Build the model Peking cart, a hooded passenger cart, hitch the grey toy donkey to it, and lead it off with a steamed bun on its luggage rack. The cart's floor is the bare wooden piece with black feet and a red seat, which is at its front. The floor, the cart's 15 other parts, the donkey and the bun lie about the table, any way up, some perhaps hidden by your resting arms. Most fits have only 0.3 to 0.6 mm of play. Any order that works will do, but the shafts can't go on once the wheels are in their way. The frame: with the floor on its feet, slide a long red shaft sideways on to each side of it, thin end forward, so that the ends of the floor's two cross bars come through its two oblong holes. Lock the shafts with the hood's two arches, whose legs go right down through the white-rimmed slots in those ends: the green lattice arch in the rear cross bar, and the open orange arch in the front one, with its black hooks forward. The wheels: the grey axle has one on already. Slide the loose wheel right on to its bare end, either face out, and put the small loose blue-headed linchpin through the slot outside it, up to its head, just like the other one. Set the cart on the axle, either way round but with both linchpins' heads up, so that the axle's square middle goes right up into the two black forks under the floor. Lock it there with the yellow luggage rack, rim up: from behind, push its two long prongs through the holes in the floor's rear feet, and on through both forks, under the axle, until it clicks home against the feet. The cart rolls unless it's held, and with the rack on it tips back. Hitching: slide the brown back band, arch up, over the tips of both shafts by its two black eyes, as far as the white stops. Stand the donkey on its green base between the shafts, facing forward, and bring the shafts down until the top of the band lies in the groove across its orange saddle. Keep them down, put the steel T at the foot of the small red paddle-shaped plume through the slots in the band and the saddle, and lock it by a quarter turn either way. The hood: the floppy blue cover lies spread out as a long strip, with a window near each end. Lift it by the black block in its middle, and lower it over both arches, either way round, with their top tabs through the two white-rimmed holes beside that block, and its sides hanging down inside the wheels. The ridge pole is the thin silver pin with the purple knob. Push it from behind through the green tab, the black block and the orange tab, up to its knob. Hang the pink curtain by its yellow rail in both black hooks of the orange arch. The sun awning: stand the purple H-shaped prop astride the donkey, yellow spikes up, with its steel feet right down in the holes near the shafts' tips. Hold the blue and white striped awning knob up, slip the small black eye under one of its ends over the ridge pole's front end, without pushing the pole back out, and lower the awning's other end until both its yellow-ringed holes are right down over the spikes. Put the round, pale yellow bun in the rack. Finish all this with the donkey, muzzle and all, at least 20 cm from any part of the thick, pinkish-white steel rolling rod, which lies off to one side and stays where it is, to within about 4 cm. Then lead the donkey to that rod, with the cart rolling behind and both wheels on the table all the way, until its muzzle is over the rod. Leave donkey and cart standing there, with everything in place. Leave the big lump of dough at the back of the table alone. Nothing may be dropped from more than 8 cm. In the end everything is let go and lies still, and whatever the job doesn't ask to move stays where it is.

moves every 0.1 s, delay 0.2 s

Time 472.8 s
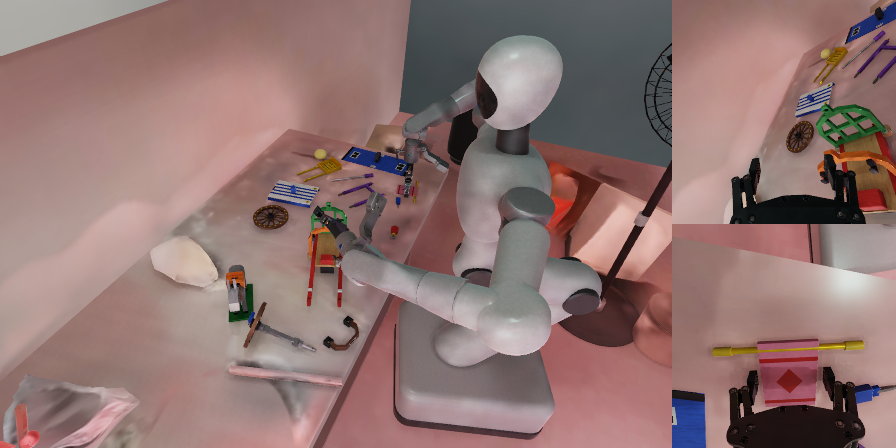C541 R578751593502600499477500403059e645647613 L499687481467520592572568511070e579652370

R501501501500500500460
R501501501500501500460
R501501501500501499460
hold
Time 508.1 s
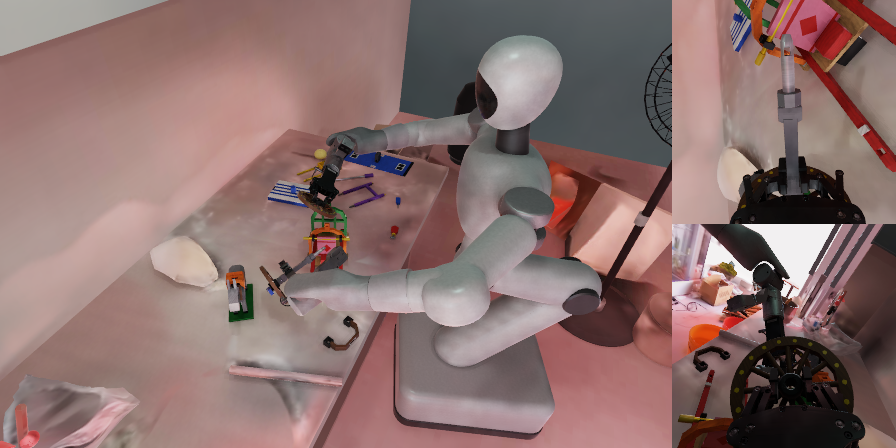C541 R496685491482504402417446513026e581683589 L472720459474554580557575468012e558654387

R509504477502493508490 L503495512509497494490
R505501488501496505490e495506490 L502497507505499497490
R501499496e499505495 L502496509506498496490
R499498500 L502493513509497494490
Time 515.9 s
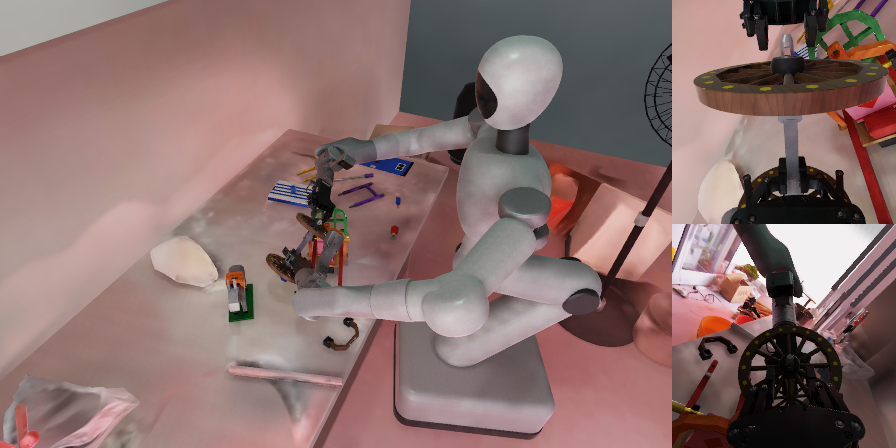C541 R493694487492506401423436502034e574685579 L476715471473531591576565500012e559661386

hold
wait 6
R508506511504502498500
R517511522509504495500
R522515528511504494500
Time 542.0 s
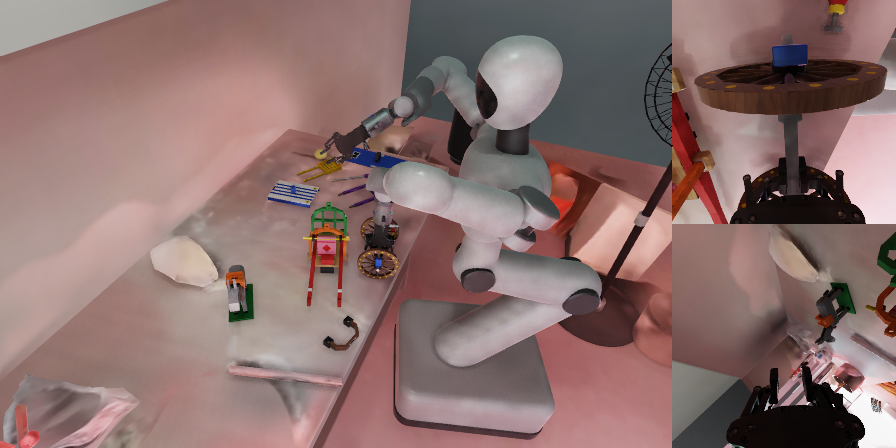C541 R497665520416542465554575463026e599637609 L540738491499600499599501488012e547623429

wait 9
L501500499500500499514
L501500499500500499509
L500500499500500500507
L499499502
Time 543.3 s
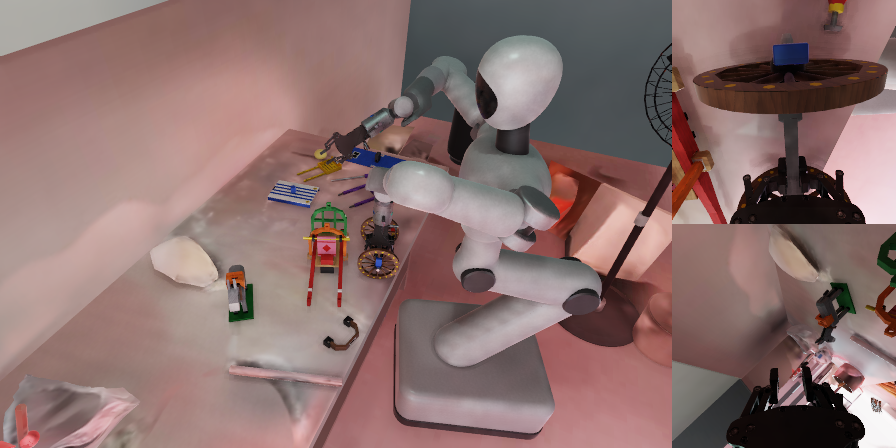C541 R497665520416542465554575463026e599637609 L540738490500600498599500488020e547623429

L499499502
L500499502
L500497502
L500495502
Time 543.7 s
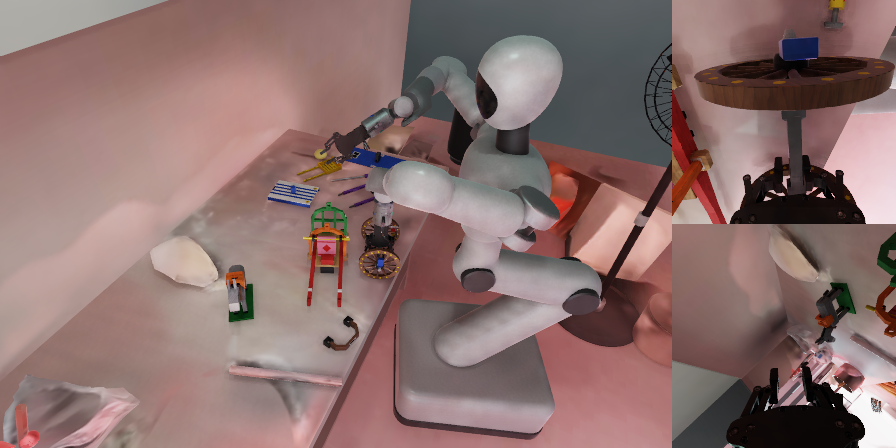C541 R497665520416542465554575463026e599637609 L540738490500600499599500488020e547623429

L500491502
L500489502
L500485502e507486502
L500483503e508483502
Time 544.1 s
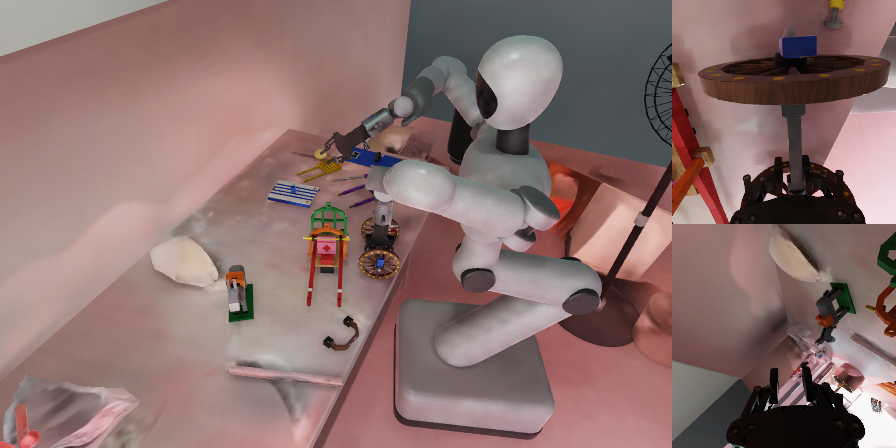C541 R497665520416542465554575463026e599637609 L540736490500600498599500488020e548621429

L499481502
L501480502
L501486502
L500494503
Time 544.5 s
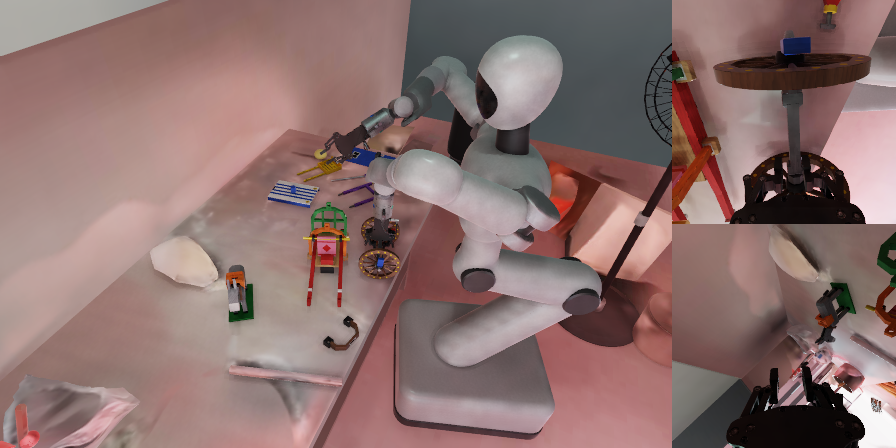C541 R497665520416542465554575463026e599637609 L540729490500600498599500488020e550616429

L501498502
L501498502
L501498502
L501498502
L501498502
L500499502
hold
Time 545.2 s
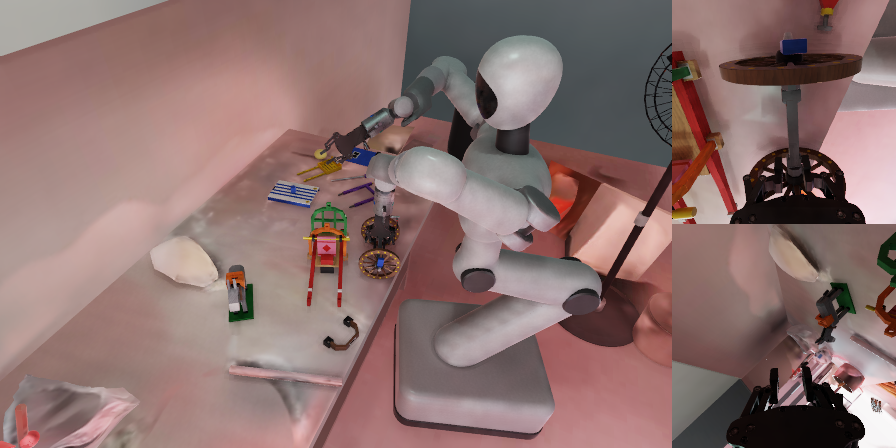C541 R497665520416542465554575463026e599637609 L540728490499600499599500488020e551615428

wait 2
L499487493
L498474484
L496468480
L496471477
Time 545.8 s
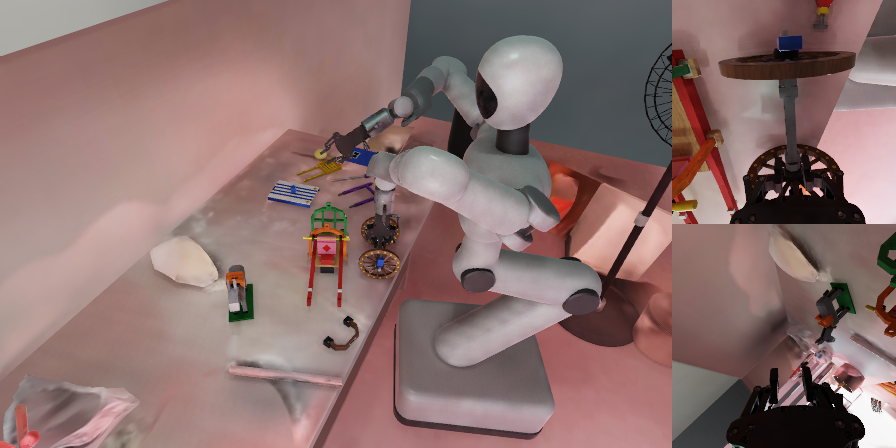C541 R497665520416542465554575463026e599637609 L540723487500600499599500488020e554612424

L496474474e522480479
L496475474e523482478
L495480470
L495485467
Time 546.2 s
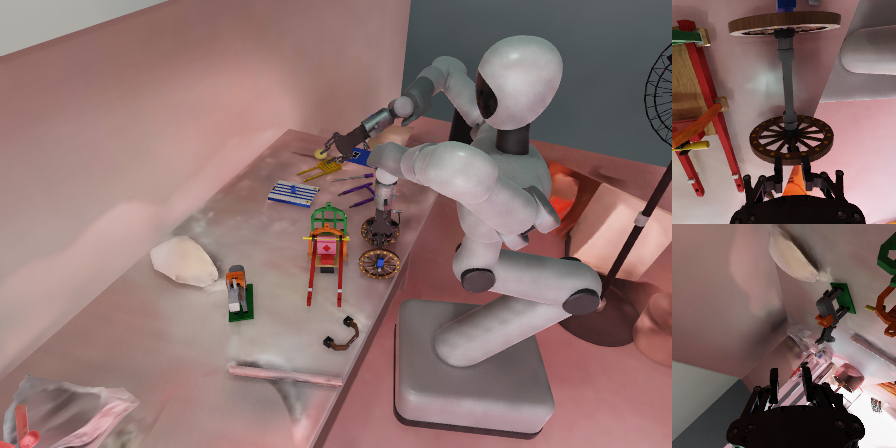C541 R497665520416542465554575463026e599637609 L539712478500600499599500488020e562605415

L496488465
R509512496500498495500 L497497465e512510465
R518524493500496490500 L497506465e506519463
R521529492500496489500 L500512467
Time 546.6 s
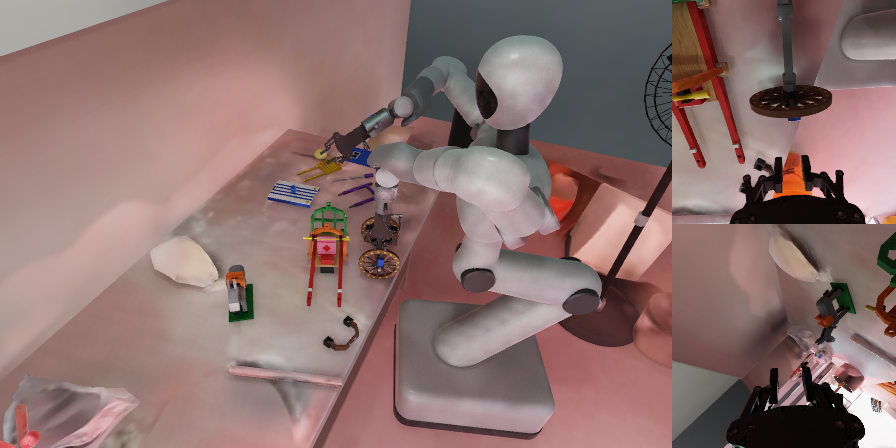C541 R498666519418544464556574463026e599637609 L536707464498600498599502487020e569603404

R520529492500496489500 L501508481
R521530492500495488500 L501503494e498512488
R520529492500496489500 Le495513491
R520529492500496489500 L502501501
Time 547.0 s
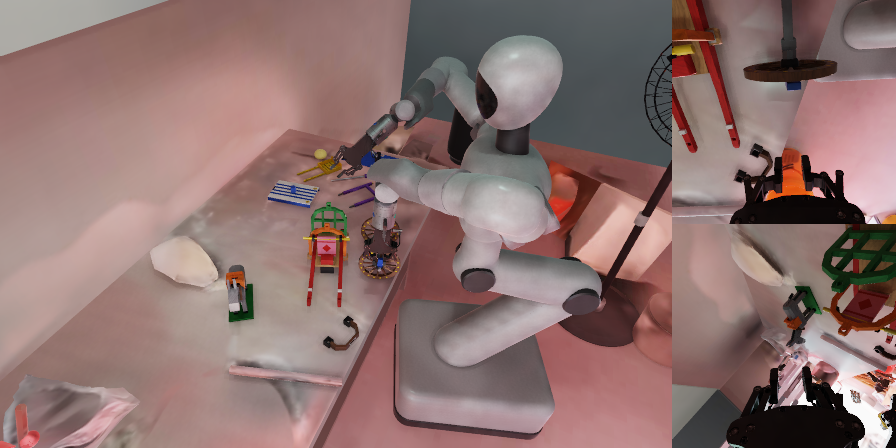C541 R507678516429557459570564467026e599638609 L535710455499600498599501488020e571608395

R522531491500495488500
R521529491500495488500
R521529491501496488500 Le497507496
R520529491501496489500 Le497509495
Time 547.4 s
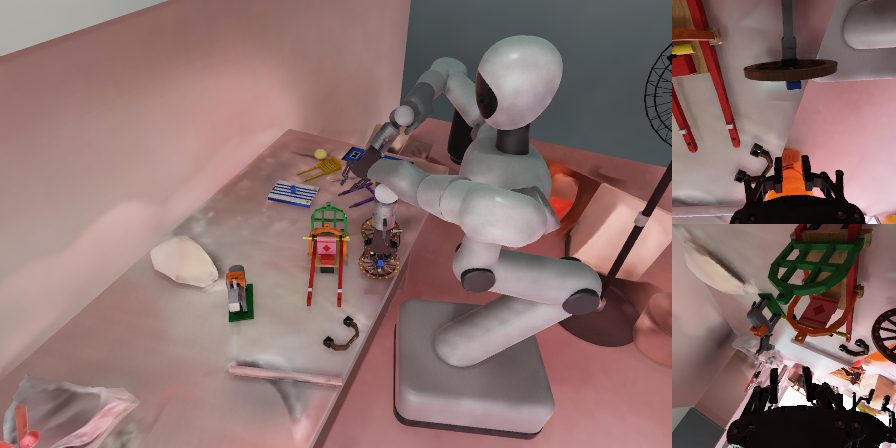C541 R515690512442568455581551472026e598639609 L536710456499600499599501488020e570611393

R520530492500496489500e492508498 L502501502
R521530492500496488500e492509498
R521529492501496488500
R520528492501496489500
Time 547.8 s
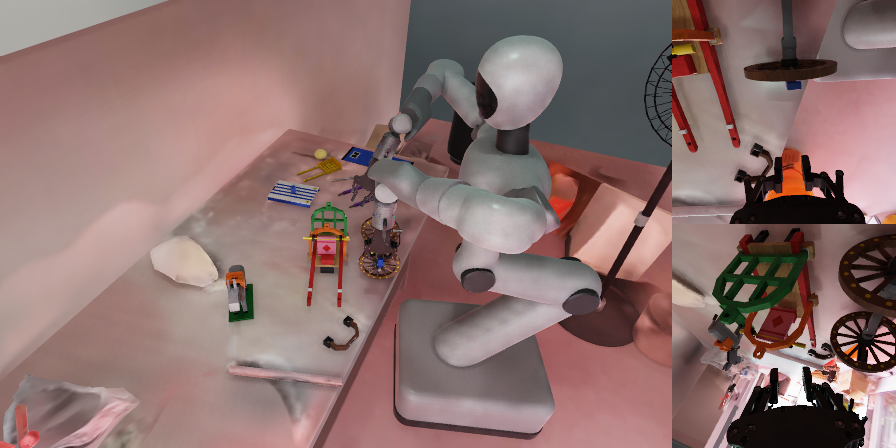C541 R524702509457576452590537477026e595640608 L536710456499600499599501488020e569613392

R520529492501496488500
R521530491501496488500
R519527492501497489500
R513518495500498493500
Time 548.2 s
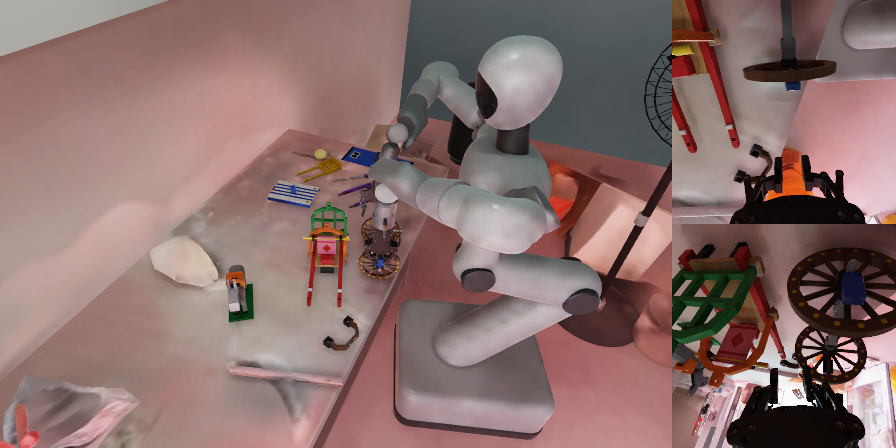C541 R532714505472583451596522483026e591642606 L536710456499600499599500488020e569613392

R509514496500498494500 Le498505497
R509514496501498494500 Le498505497
R509514496501498495500
R508512497500499496500
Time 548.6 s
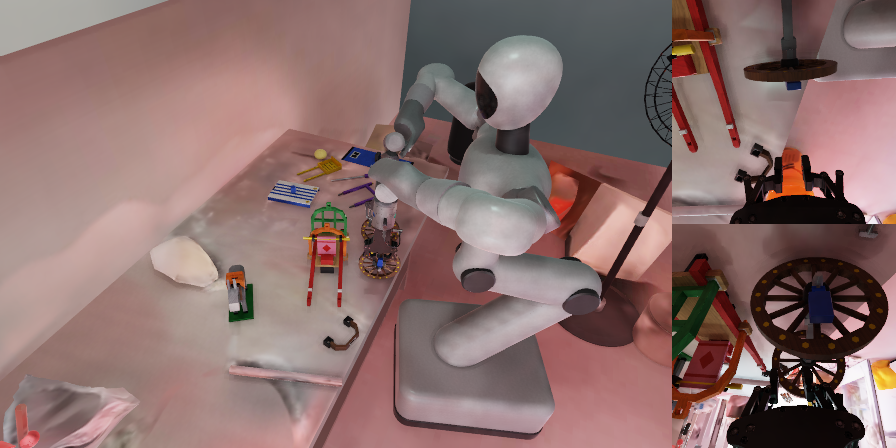C541 R537720503482585451598513486026e588644604 L536710456499600499599501488020e569613391

R506509498500499496500
R505507498501499497500
R504506498501499498500
R504506499500499498500
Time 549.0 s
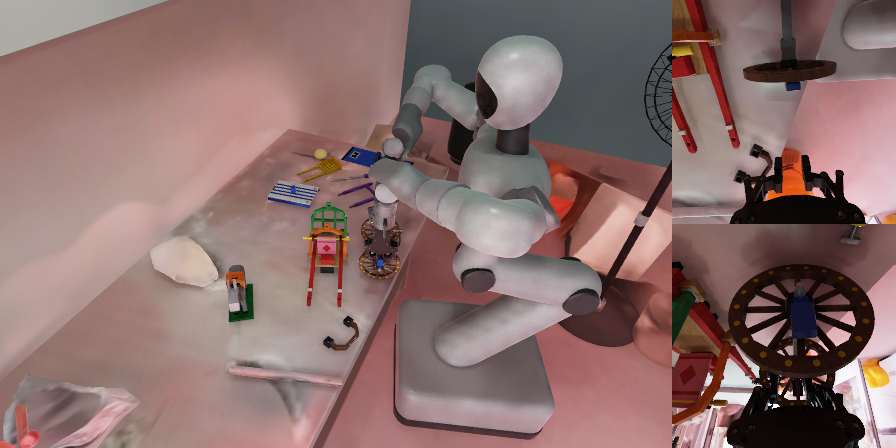C541 R540724502487586451599508488026e586644603 L536710456499600499599501488020e569614391

R504506499500499497500
R503506499
R502505499
R501503499
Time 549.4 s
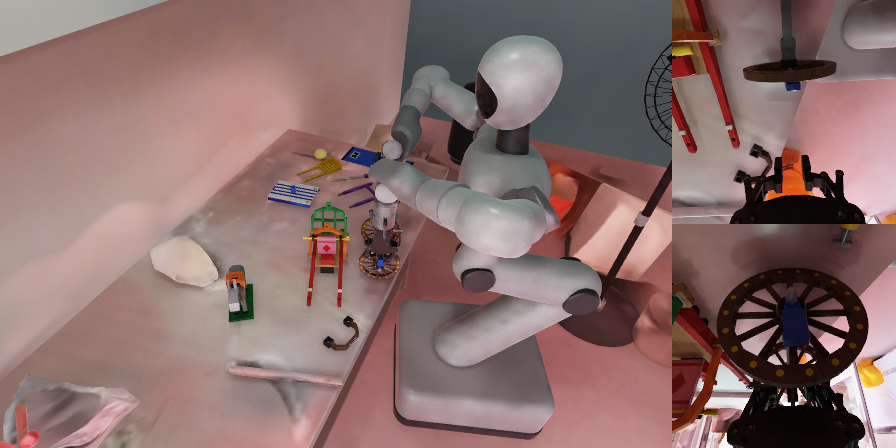C541 R542726502491587451599505490026e585645602 L536710456499600499599501488020e569614391

hold
hold
hold
R499508495
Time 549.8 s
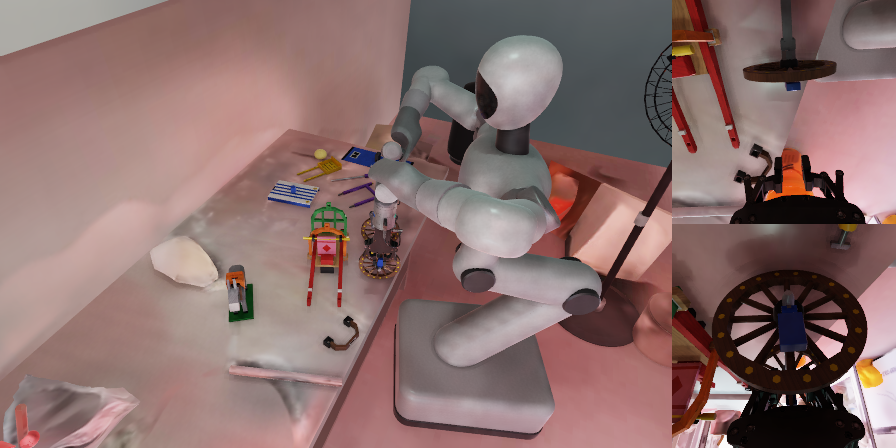C541 R542727501491587451599505490026e584646601 L536710456499600499599501488020e569614391

R499515491
R500513493
R500511495
R498510495
R499511495
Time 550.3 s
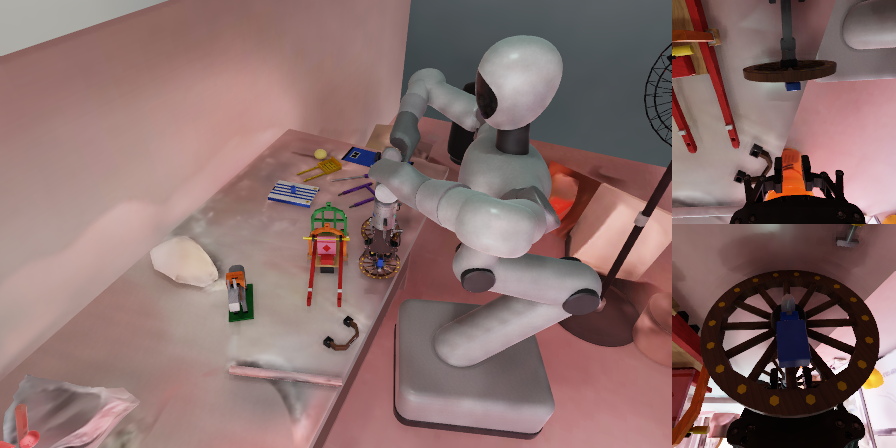C541 R541732499490587451599505489026e581648600 L536710456499600499599501488020e569614391

R499509495
R500506497
R500504498
R499505498
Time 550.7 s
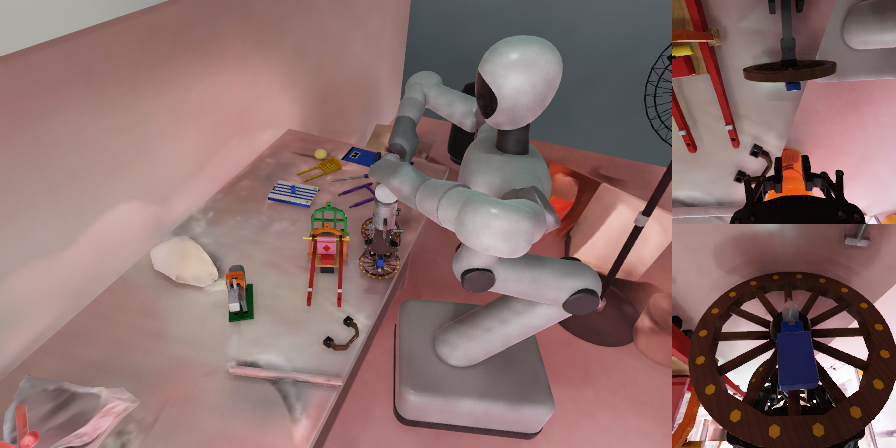C541 R541735497491587451599505490026e579649598 L536710456499600499599501488020e569614391

R499504498
R499505498
R499505497
R499505498
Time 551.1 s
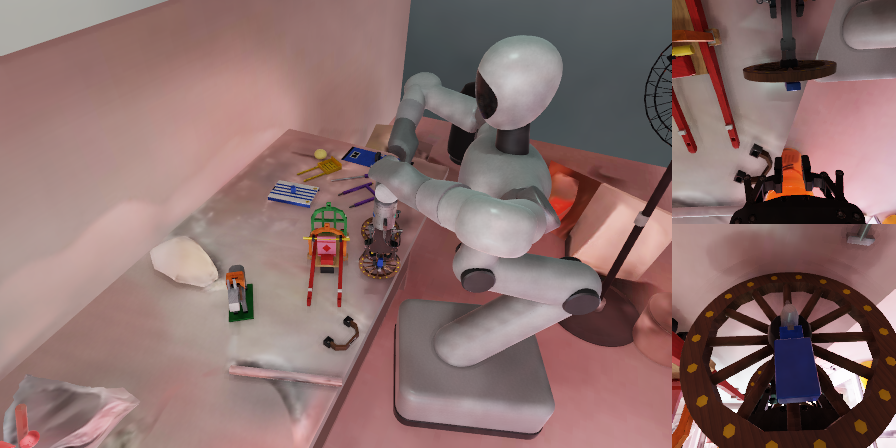C541 R541736496491587451599505489026e578650597 L536710456499600499599501488020e569614391

R499502499
hold
R499500500500500500475
R499500500500500500475
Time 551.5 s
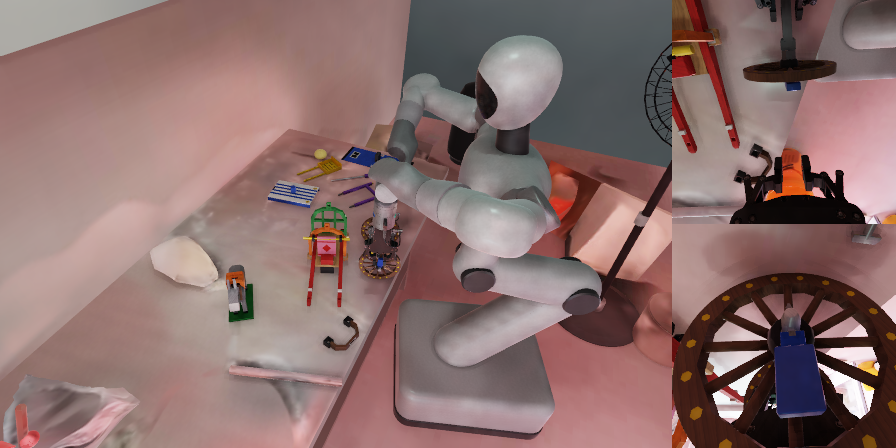C541 R541738495491587451599505490026e577651597 L536710456499600499599501488020e569614391

R500500500500500500485
R500500500500500500489
R500500500500500500489
R500500500500500500489
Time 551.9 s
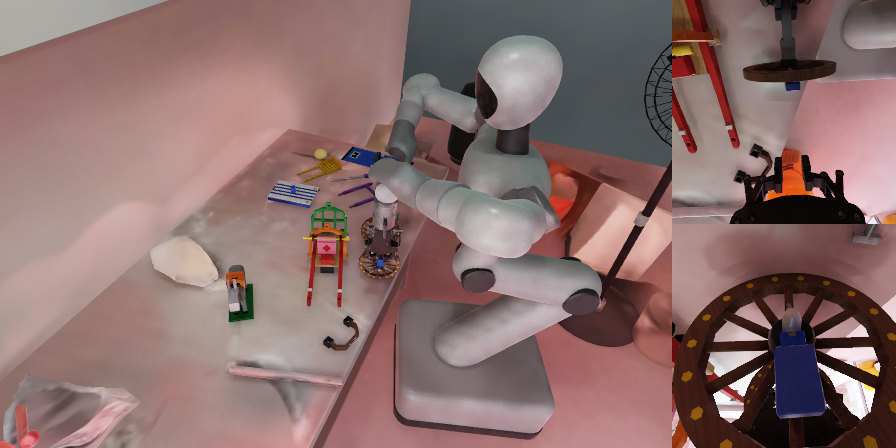C541 R541738495491587451599505489012e579650598 L536710456499600499599501488020e569614391

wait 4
R504484513501506499490
R508468526502511498490
R506467531502513499490
R504477531503514500490
R503486523502511500490
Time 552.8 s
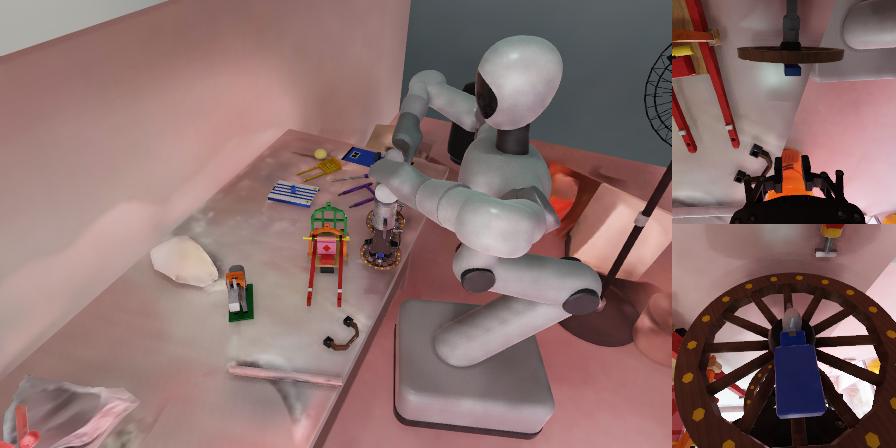C541 R544730504488588455597502477012e585648602 L536710456499600499599501488020e569614391

R501487523501512500490
R500488530502516499490
R497488533502518499490
R495489531502517499490
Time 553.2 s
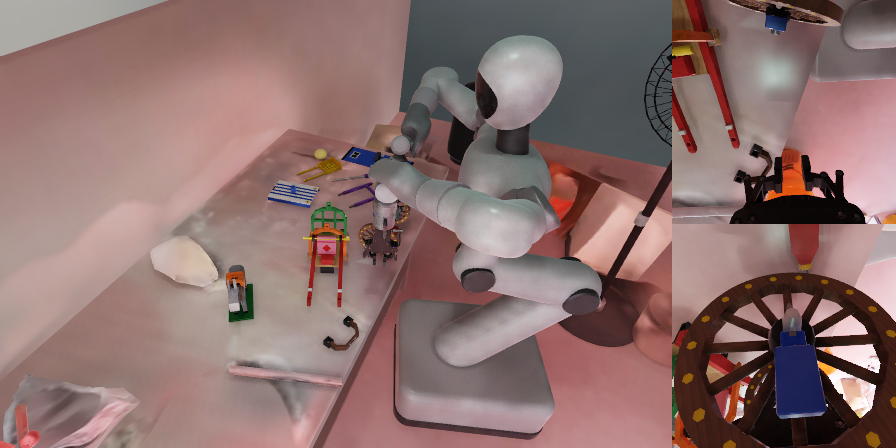C541 R546725515481590461591501458012e596647608 L536710456499600499599501488020e569614391

R492491530502517500490
R491492529502518500490
R489494527501518500490
R486495526501518501490e513494503
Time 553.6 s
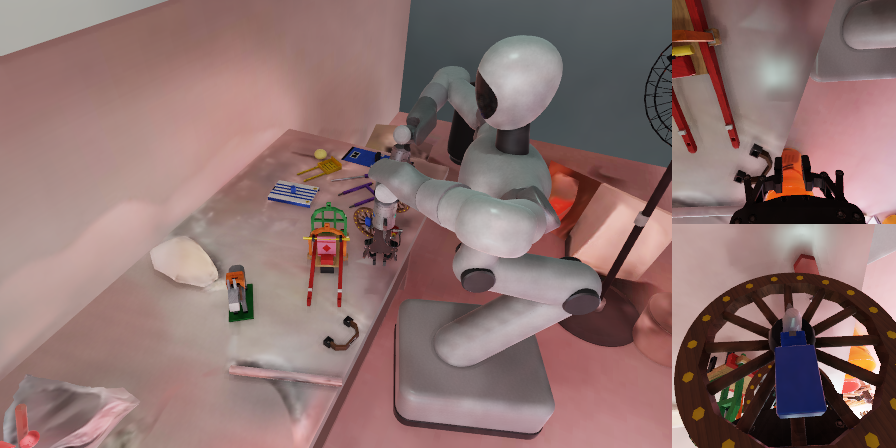C541 R544723528475592470577500436012e605647612 L536710456499600499599501488020e569614391

R483497525501518502490e509494502
R482498526501518502490
R480501524500518501490
R478502522500518502490
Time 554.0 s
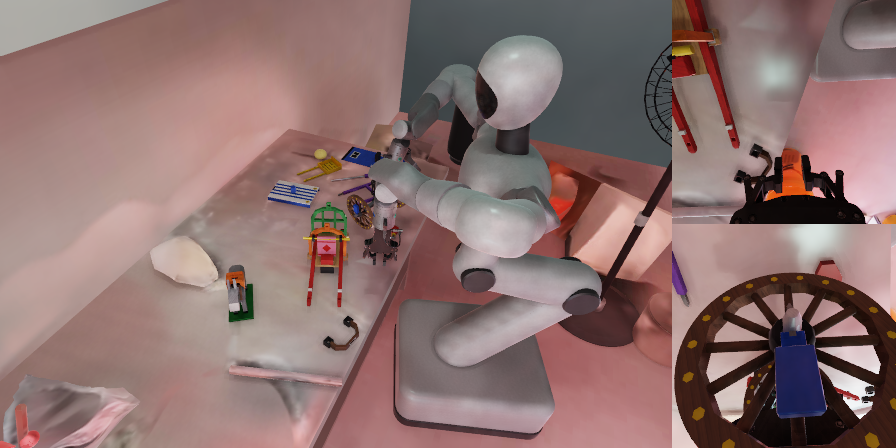C541 R538722538467592478558502418012e609646613 L536710456499600499599501488020e569614391

R476504521500518502490
R476506519499518502490
R473508518499518503490
R472509516499517503490
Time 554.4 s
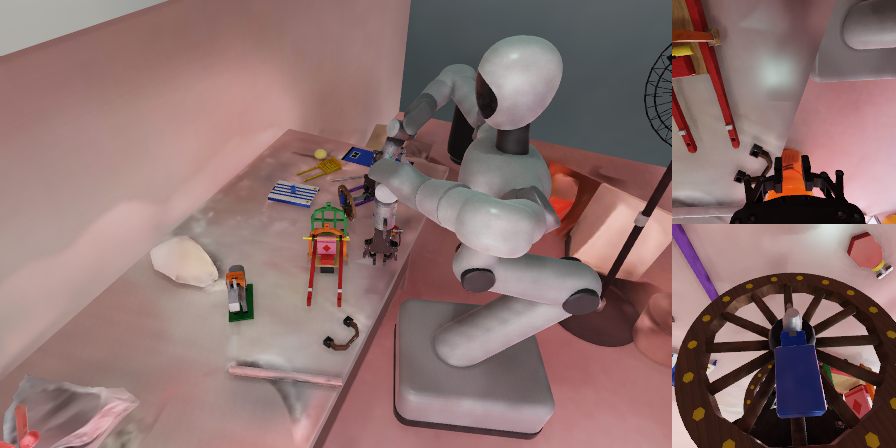C541 R529723547460591487534502406012e607646613 L536710456499600499599501488020e569614391

R470511513499516502490
R471511510499514502490
R477509507499511502490
R482508505499508502490
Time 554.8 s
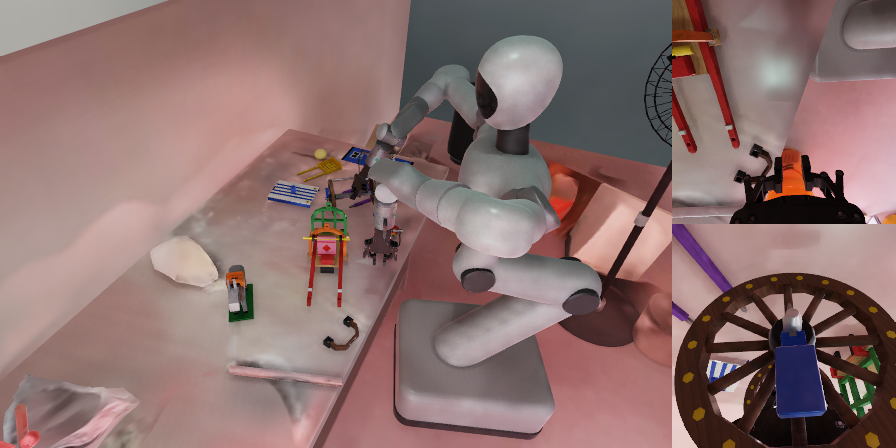C541 R517727552454589496511501401012e602647611 L536710456499600499599501488020e569614391

R485507504500506502490
R487506503500505501490
R489504502500505501490e492508497
R490503502500504501490e494508498
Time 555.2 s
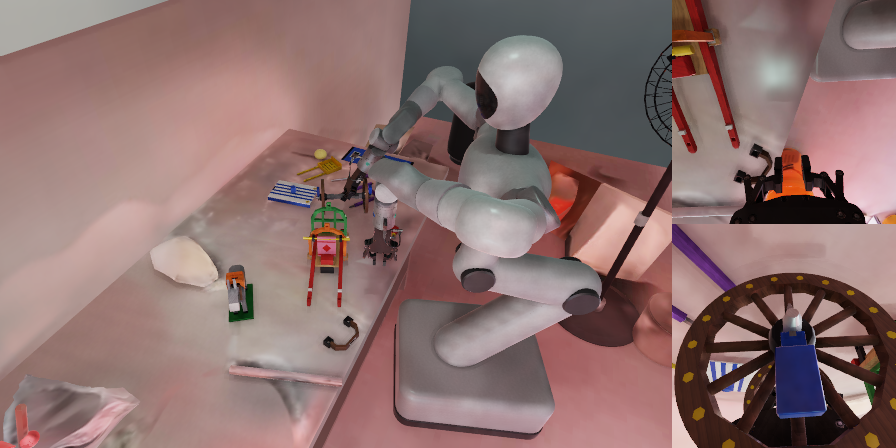C541 R511730554452588500501501400012e597648609 L536710456499600499599501488020e569614391

R492502500499503501490
R492501501
R492500501500502501490
R492500501500503501490
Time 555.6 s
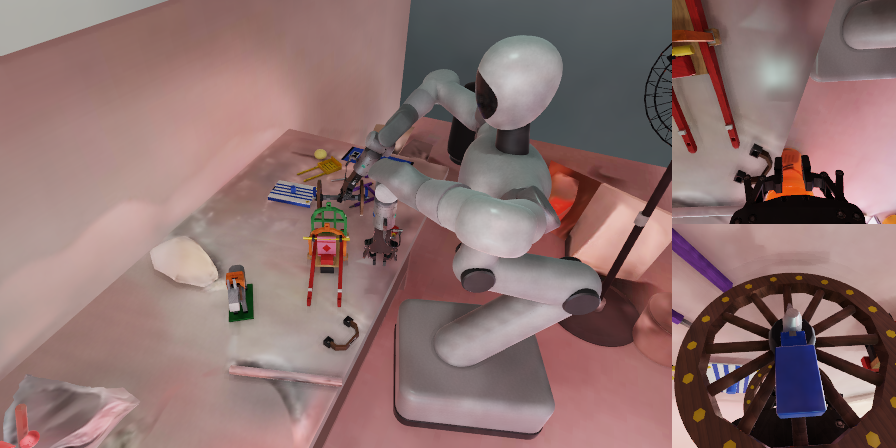C541 R508732555452588502497500400012e594650608 L536710456499600499599501488020e569614391

R493501500499503501490
R495500500
R497499500
R498498500
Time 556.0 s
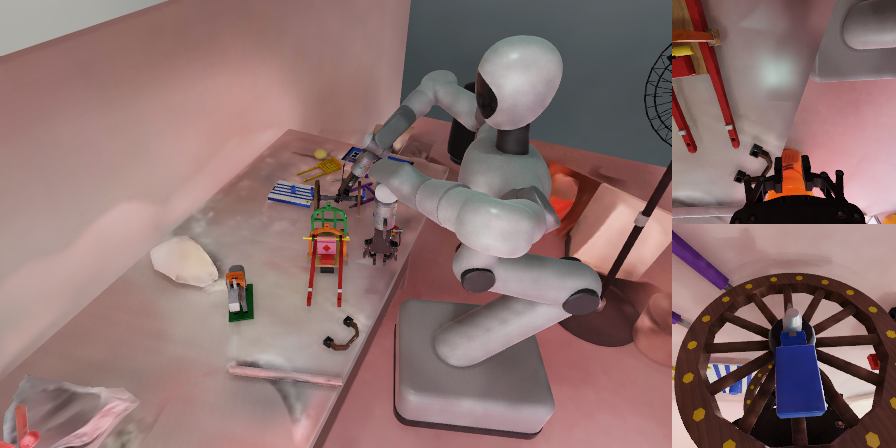C541 R506733555451587503494500400012e593651607 L536710456499600499599501488020e569614391

R498498499
R498498499
R498497500
R498497500
R498498500
R498498500
R498498500
R498498500
R498498500
R498498500
R499498500
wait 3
R499503500
R500507500
R501508500
R502508500
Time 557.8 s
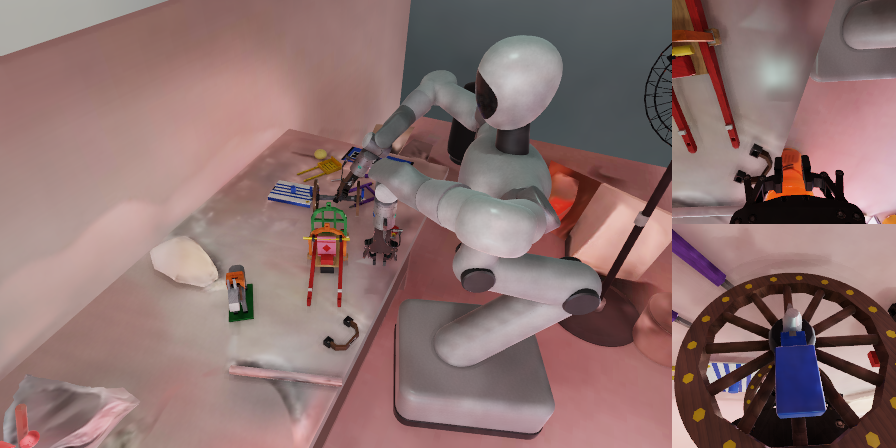C541 R505733555450587503494499400012e593651607 L536710456499600499599501488020e569614391

R501508500
R501509500
R501507500
R501506500
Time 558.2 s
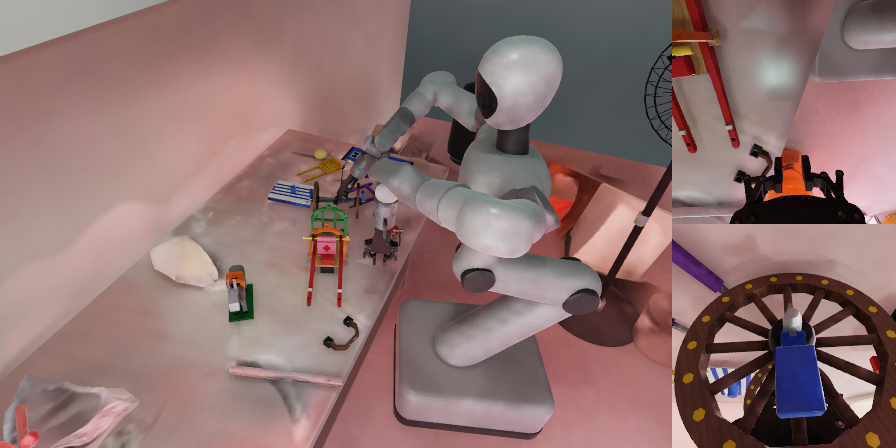C541 R505735555451587503494499400012e592652607 L536710456499600499599501488020e569614391

R501506501
R501506501
R501505500
R501504500
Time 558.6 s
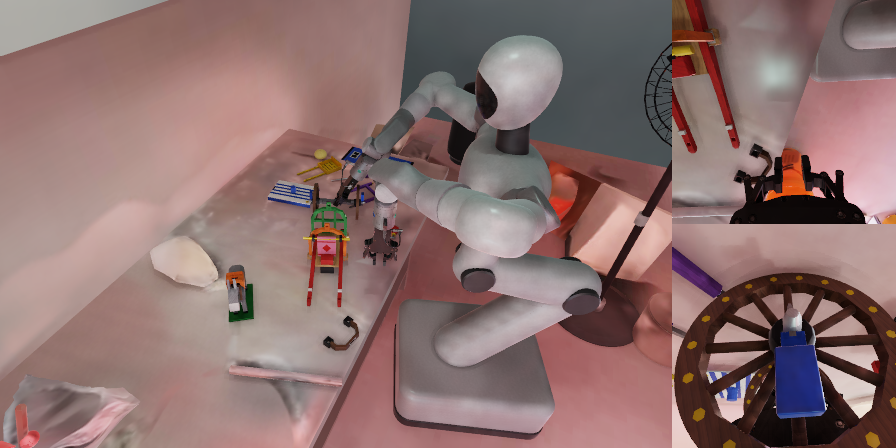C541 R505737555451587503494499400012e592652607 L536710456499600499599500488020e569614391

R502503500
R502502500
R501502500
R501502500
R501502500
R502502501
R502502501
R501502501
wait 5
R501500500500500500514
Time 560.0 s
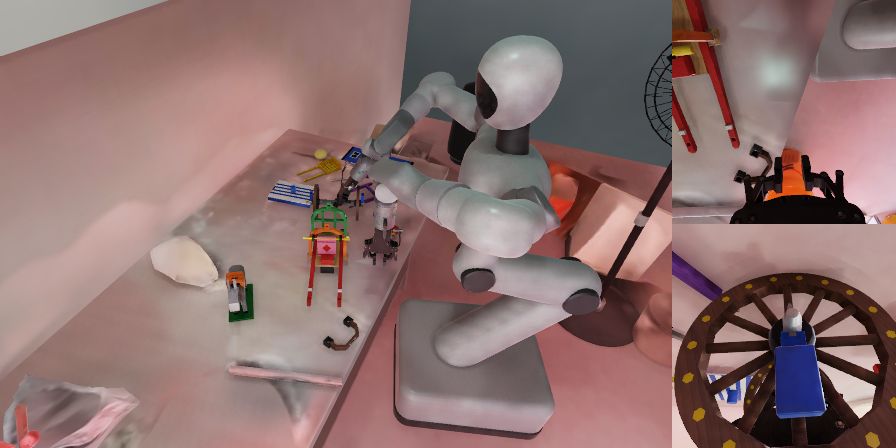C541 R505738555451587503494499400012e592652607 L536710456499600499599500488020e569614391

R501500500500500500509
R501500500500500500507
hold
hold
hold
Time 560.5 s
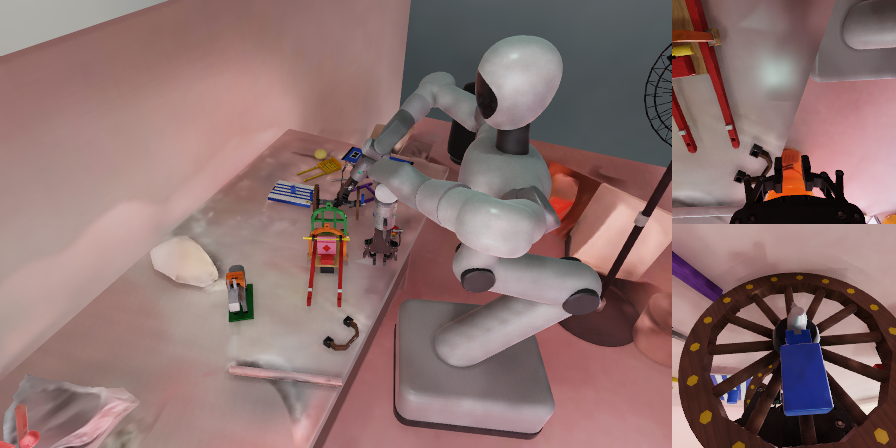C541 R505738555451587503494499400020e592652607 L536710456499600499599500488020e569614391

R501499500
R502497500
R503494499
R504491499
R505487499
R506485499
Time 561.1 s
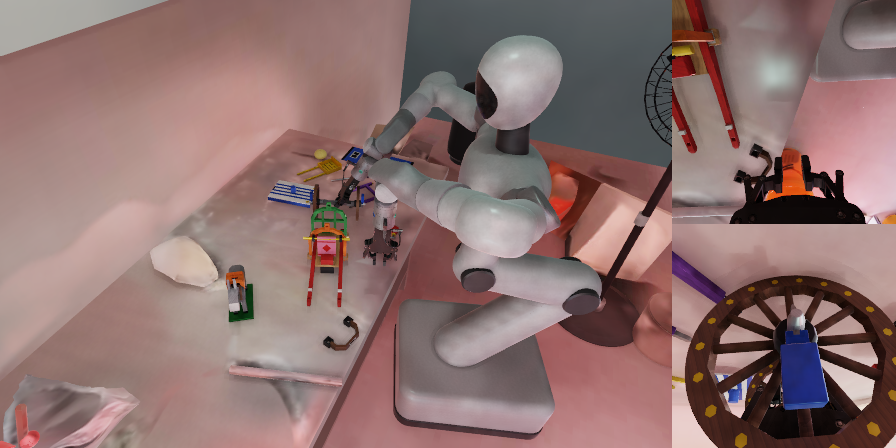C541 R507736555451587503493500400020e593652607 L536710456499600499599500488020e569614391

R507483499
R508482499
R504488499
R500495499
